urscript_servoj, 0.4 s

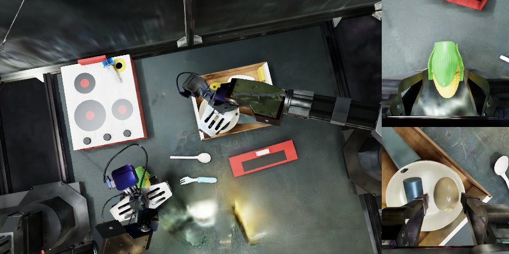R joints -27 30 -4 10 62 15, 189 -31 44, -12 12 -99, -67 73 17, 44. L joints -5 4 41 28 58 -129, 57 203 38, 41 13 -91, 28 -96 -1, 48. Camera 131 54 767, 7 -2 -100, -19 -98 0
servoj([-0.4765, 0.5150, -0.0733, 0.1745, 1.0776, 0.2649]) # right
rq_move(79) # right
servoj([-0.0925, 0.0720, 0.7182, 0.4806, 1.0121, -2.2571]) # left
rq_move(65) # left

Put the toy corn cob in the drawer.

servoj([-0.4153, 0.4124, -0.1017, 0.1446, 1.1944, 0.2822]) # right
rq_move(85) # right
servoj([-0.0935, 0.0662, 0.7041, 0.4803, 1.0166, -2.2466]) # left
rq_move(234) # left
